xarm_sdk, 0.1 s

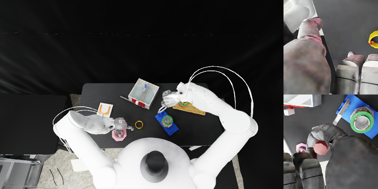R 455 -103 302, 50 22 -84, 38 -92 -1, 0, tips -33 -97 186, -33 -100 187, -18 -80 94, 2 -80 88, 23 -81 82. L 281 176 96, -21 -16 -97, 60 -80 0, 75, tips -51 59 197, -50 147 197, -17 77 97, 3 78 92, 24 78 85. Camera 8 50 1295, 45 1 -90, 0 -100 -1
right.set_servo_cartesian([455.1, -103.5, 301.8, -179.0, -33.3, 21.9])
right.set_gripper_position(0)
right.move_thumb(-33.2, -96.7, 186.1)
right.move_index(-32.6, -99.7, 186.9)
right.move_middle(-18.3, -79.7, 94.0)
right.move_ring(1.8, -80.4, 87.7)
right.move_little(23.1, -80.8, 81.7)
left.set_servo_cartesian([281.3, 176.3, 95.8, 179.9, 15.0, 36.9])
left.set_gripper_position(675)
left.move_thumb(-50.6, 59.4, 197.4)
left.move_index(-49.7, 147.0, 197.4)
left.move_middle(-17.2, 77.3, 97.4)
left.move_ring(2.6, 77.6, 91.5)
left.move_little(24.0, 78.5, 84.9)

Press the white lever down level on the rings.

right.set_servo_cartesian([443.2, -110.8, 302.4, -179.0, -32.2, 21.5])
right.move_thumb(-33.5, -96.2, 186.5)
right.move_little(23.0, -80.9, 81.7)
left.set_servo_cartesian([281.3, 176.5, 95.9, 179.9, 15.0, 36.9])
left.set_gripper_position(698)
left.move_thumb(-50.4, 59.8, 197.4)
left.move_index(-49.4, 146.3, 197.5)
left.move_ring(2.6, 77.6, 91.4)
